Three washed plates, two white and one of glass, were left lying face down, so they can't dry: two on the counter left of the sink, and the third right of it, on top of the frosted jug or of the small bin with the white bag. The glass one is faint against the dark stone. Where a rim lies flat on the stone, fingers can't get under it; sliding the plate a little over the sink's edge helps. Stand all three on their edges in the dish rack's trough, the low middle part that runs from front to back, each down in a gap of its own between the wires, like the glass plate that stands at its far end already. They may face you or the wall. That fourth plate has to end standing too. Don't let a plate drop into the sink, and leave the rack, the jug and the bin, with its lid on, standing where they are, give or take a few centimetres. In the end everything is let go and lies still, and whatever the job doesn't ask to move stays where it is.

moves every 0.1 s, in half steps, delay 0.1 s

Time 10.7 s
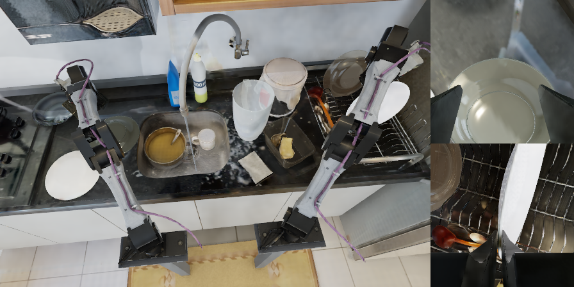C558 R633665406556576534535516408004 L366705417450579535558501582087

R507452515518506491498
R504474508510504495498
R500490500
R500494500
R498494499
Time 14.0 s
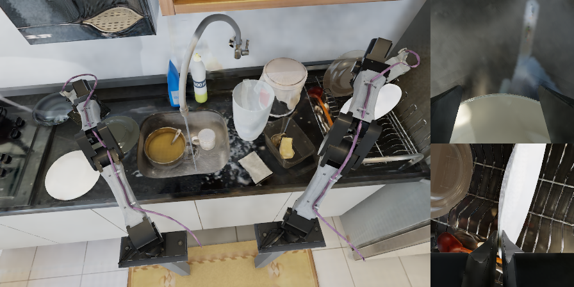C558 R630674410559570540536521409004 L359725421448578535557501582087

R505520510490500499498 L505510498
R509522510492500499498 L503510497
R510528508492500499498 L503510497
R508532507491500501498 L503508497
R508532507491500501498 L503508497
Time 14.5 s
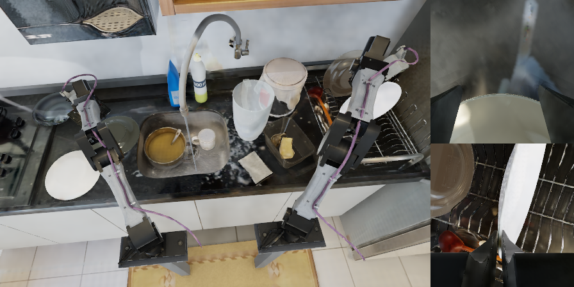C558 R630672411560569540537520409004 L359725421449579535557500582087

R508532507491500501498 L501508496
R504528506493500502498 L501508496
R503514503 L501508496
R502504501 L501508496
R502504501 L501508496
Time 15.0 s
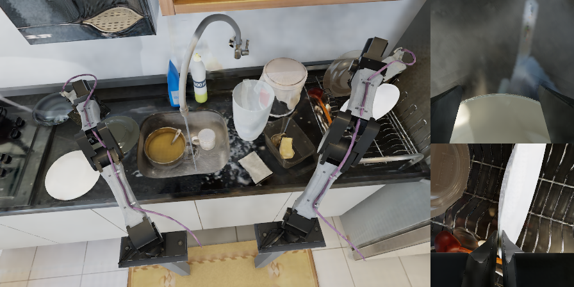C558 R630676412560571538537518409004 L359725421449579535557500582087

R502504501 L501508496
R502506501 L501508496
R502504501 L501508496
R500504500 L501508496
R500504500 L501508496
R500504500 L503508497
R500504500 L501508496
R500504500 L501508496
R500504500500500500524 L506508496
R500504500500500500524 L509508493
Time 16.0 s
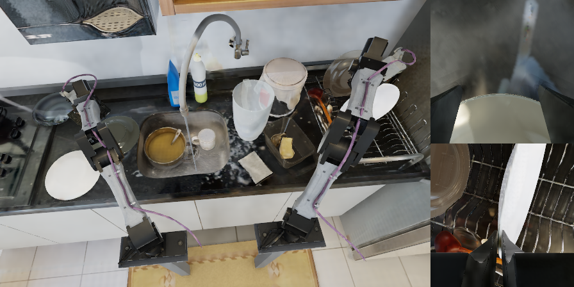C558 R630676412560571538537517409004 L359725421449579535557500582087

R497506497497500501518 L517510489
R491506497 L527512484
R482496492 L539514478
R473486486 L547516474495500496500
R446470473502492505500 L553516476495500496500
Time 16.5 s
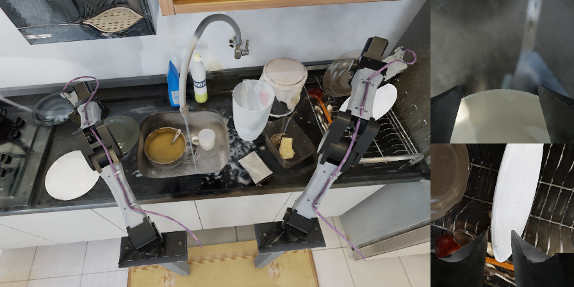C558 R631675411561570537536516408026 L360725419447577536556500583087

R422452462506486506500 L561514477493500495500
R387446446511476510500 L566514481494502494500
R364450440516468514500 L570514482494502494500
R342476437517460519500 L571514484496504494500
R333498438518454521500 L573514485496506494500
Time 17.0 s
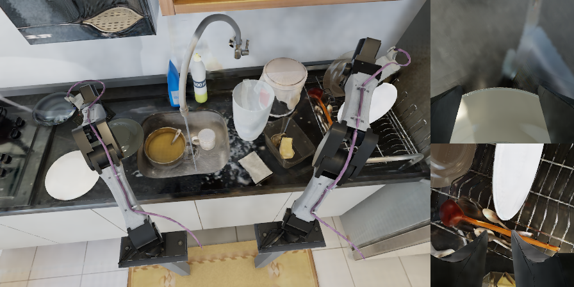C558 R618669404557570543543519412026 L365725415446576535554500584087

R327522438515452524500 L575516484494506494500
R324532439513452524500 L575514486494506494500
R324542441513452524500 L572514487494506494500
R325548442513454524500 L568514488496506494500
R327554442510458525516 L554510496496508494500
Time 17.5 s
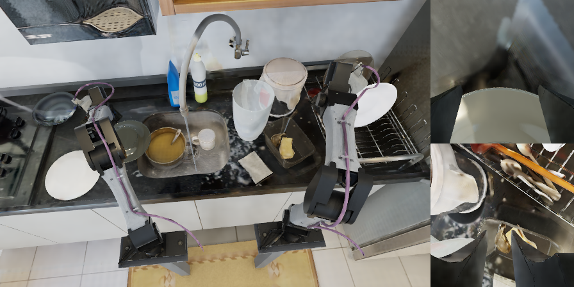C558 R583670391534568566564534431026 L374725412445576535553500585087

R330558441510460525517 L544510501494508494500
R333562444510462525522 L528494510494508494500
R336566441508462526512 L519480517496508494500
R339570444506464525508 L511448523497508497500
R344572444503466522500 L502418530502508501500
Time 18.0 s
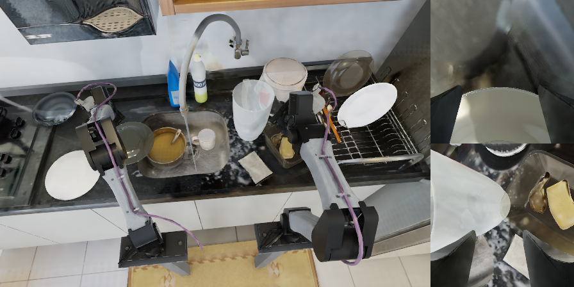C558 R553678383509562578576546454054 L377725410447579532553501585087

R349576448502468520500 L499388534508508503500
R356578450502472520500 L495362539514506507500
R361582454502474518500 L495368539516504508500
R365590455499474516500 L496380535518504508500
R366600458494474511500 L496400535518504508500
